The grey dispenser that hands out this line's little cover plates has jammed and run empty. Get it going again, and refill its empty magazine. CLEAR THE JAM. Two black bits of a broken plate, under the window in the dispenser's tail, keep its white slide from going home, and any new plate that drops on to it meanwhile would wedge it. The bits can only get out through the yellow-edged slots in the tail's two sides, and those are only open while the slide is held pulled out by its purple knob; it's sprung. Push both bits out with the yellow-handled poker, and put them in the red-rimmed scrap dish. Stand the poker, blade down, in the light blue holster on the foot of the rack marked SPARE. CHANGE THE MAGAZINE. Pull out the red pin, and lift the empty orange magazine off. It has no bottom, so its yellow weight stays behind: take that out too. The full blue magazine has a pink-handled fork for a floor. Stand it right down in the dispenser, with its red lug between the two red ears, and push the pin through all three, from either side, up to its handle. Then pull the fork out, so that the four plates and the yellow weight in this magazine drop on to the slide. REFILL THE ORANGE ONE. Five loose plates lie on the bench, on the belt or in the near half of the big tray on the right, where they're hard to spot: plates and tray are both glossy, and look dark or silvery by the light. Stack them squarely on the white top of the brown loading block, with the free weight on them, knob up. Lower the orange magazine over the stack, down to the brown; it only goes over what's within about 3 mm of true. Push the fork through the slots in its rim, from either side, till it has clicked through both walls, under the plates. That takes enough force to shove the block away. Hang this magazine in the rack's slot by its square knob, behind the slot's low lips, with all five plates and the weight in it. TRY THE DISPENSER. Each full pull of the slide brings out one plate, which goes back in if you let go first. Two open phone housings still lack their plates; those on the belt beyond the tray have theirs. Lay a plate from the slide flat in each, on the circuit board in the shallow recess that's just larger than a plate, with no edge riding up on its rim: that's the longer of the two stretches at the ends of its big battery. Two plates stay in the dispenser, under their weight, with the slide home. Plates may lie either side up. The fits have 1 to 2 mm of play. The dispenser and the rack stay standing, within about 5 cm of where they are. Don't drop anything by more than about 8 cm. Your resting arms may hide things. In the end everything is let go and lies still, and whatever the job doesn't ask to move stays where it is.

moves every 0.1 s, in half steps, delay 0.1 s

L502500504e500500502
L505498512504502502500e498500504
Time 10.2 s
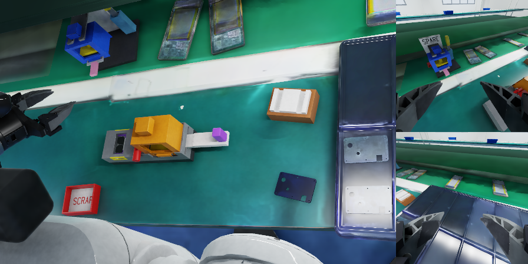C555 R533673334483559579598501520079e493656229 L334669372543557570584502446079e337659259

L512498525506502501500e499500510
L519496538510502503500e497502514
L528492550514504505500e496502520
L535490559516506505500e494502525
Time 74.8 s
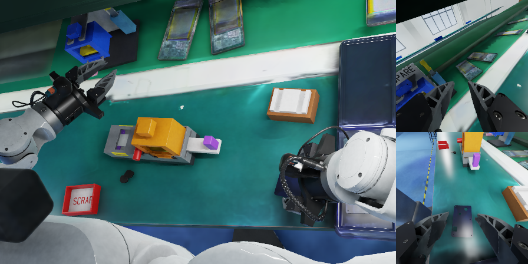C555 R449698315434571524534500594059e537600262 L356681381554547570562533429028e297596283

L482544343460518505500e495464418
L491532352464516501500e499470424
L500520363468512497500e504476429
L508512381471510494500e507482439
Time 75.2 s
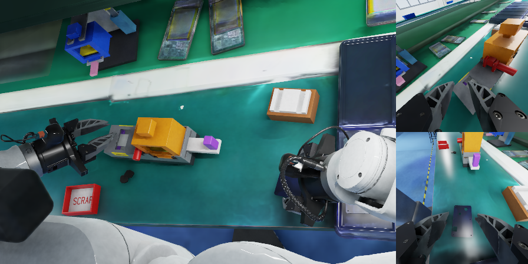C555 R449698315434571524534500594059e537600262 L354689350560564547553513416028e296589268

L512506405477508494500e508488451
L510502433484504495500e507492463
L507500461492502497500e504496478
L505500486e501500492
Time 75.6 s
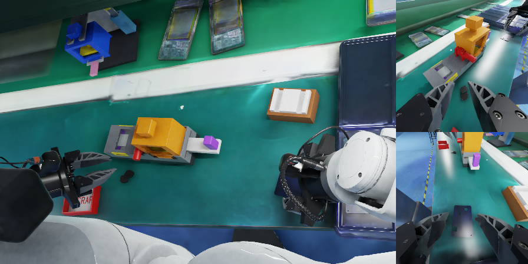C555 R449698315434571524534500594059e537600262 L355690335564567537550501413028e297587260

L502500496
L502498500
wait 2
R498510500 L502510500
R498518500 L502524502
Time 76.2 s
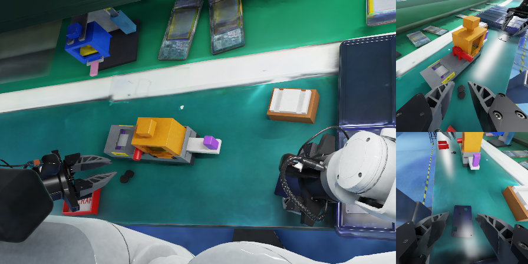C555 R449698316434571524534500594059e537600262 L356690334564567537549500413028e297587259

R496524498 L500532502
R498524498502500500500 L500530500
R498518496 L500530500
R498512496 L500532502
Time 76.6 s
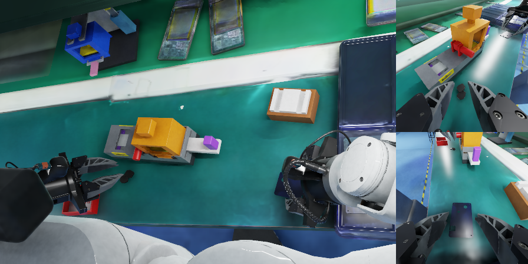C555 R449703316434571525535499594059e537602265 L356696335565567537549500413028e296589265

R498508498 L500532502
R498508500 L500532500
R498506498 L500530500
R498504498 L498528498
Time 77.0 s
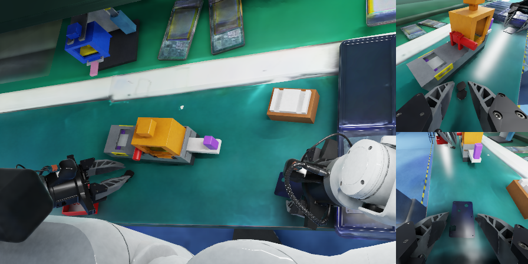C555 R448704316434571525535499594059e537602266 L357701335565567537549501413028e296592269

L498520498
L498512498
L498506498
hold
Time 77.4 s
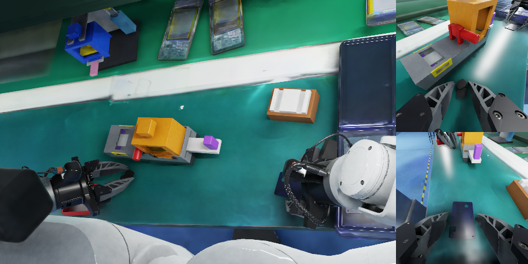C555 R448704316434571525535499594059e536602266 L357704335565567537549501413028e296593272

R500504498500500500460 L498502498498500500472
R500504498500500500460 L498502498498500500472
R502504500500500498460 L498502498500500500479
R502502500500500498460 L498502500500500500479
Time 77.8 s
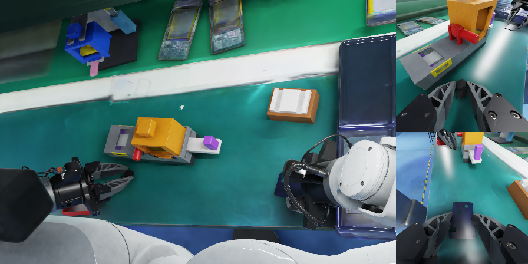C555 R448704316433570525535499594044e536602266 L357704335565567537549500413021e296593272

R502502500500500498460 L500502498500500500479
R502504500500500500460
R502492500 L498490498
R502478500 L498478498
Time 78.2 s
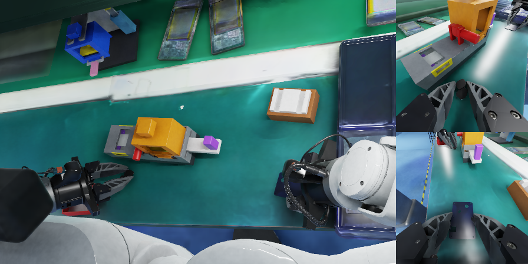C555 R448704315434571525535499594044e537602265 L356704335565567536549500413021e296593271

R500468500 L502468502
R496464502 L505464506
R496464504 L503464506
R496464504 L500464504
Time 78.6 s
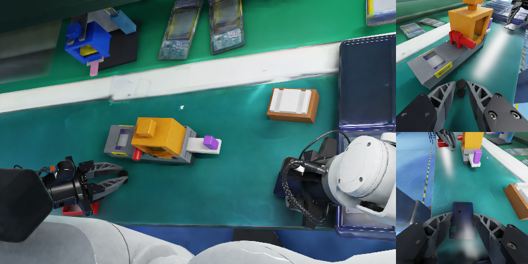C555 R449699315434571524535500594044e537601262 L356699334564568536549500413021e296591267

R496464504 L500464502
R496464504 L500464504
R496470504 L501476506
R494478505 L503488506
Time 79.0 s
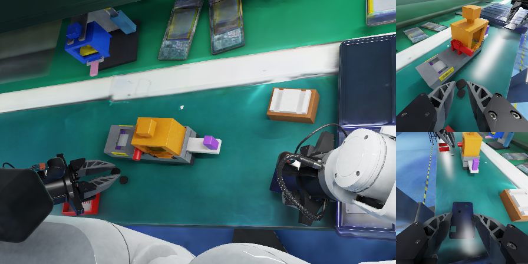C555 R449694315434571525535500594044e538599258 L355694334564567536549500413021e297588262

R494482503 L504494504
R496484502 L504494504
R496484502 L502494504
R496484502 L502494504
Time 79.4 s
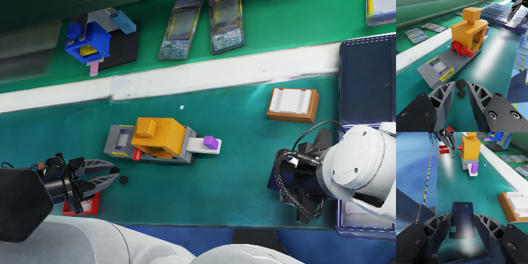C555 R449691315434571525535500594044e538598256 L355693334564567536549500413021e297588261

R496484502 L502496504
R496484502 L502496502
R496484502
R496484500
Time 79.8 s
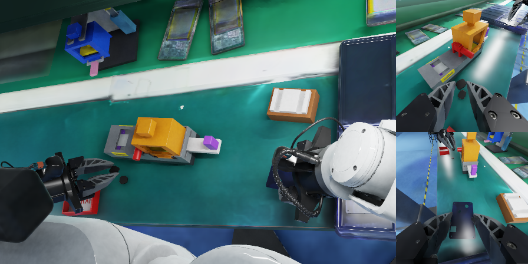C555 R449689315434571525535500594044e538598254 L355693334565567537549500413021e297588261

R496484500
R496488502
R496492502
R496494500
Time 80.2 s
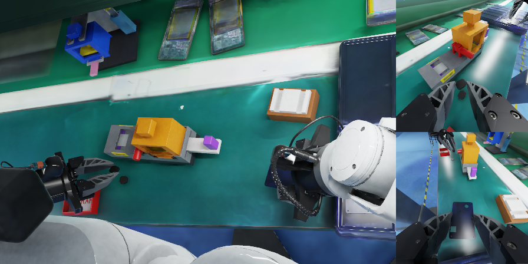C555 R449688315434571525535500594044e538598253 L355693334565567537549500413021e297588261

R496494500
R496494500
R496494502
R496496502
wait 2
